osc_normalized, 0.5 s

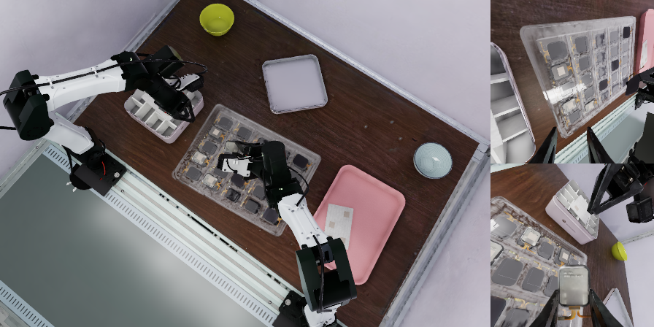R 256 43 121, 14 86 -49, 70 26 67, 33. L 249 212 133, 8 -57 -82, -12 -82 56, 32. Camera -17 -179 1175, 23 16 -96, 58 -81 0

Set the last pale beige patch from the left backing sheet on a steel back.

[-0.026, 0.108, -0.132, -0.277, 0.421, -0.256, 0.52, -0.013, 0.332, -0.086, 0.524, -0.081, 0.053, 0.33]
